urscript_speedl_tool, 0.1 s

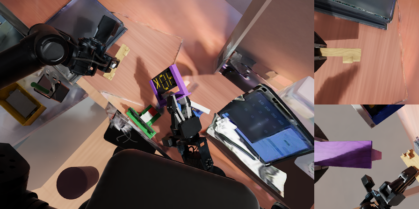R 61 673 159, -31 -29 90, -76 -49 -42, 34. L -156 764 315, 22 92 32, 85 -3 -53, 13. Camera 853, 0 98 20, 100 0 0

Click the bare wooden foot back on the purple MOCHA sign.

speedl(in_tool([0.000, 0.000, 0.000, 0.00, 0.00, 0.00]), a=5) # right
rq_move(255) # right
speedl(in_tool([0.084, 0.140, -0.061, -0.42, 0.93, 0.54]), a=5) # left
rq_move(255) # left
